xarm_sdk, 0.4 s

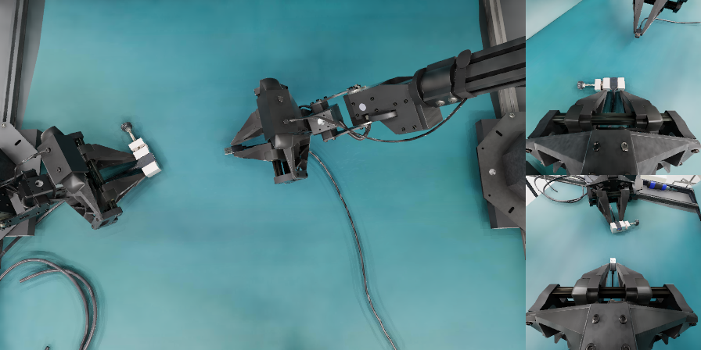R 47 32 48, -12 83 -54, 98 18 7, 13. L 23 217 18, 40 -70 -59, -87 -49 -1, 29. Camera -128 -2 674, 20 0 -98, -2 -100 0
right.set_servo_cartesian([46.5, 32.2, 48.5, 172.4, -56.9, 107.1])
right.set_gripper_position(180)
left.set_servo_cartesian([22.9, 216.8, 18.5, -179.1, -54.0, -61.5])
left.set_gripper_position(388)

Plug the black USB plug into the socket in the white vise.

right.set_servo_cartesian([60.2, 76.1, 47.7, 167.3, -56.1, 119.2])
right.set_gripper_position(0)
left.set_servo_cartesian([23.4, 216.1, 18.5, -179.3, -54.0, -61.1])
left.set_gripper_position(379)
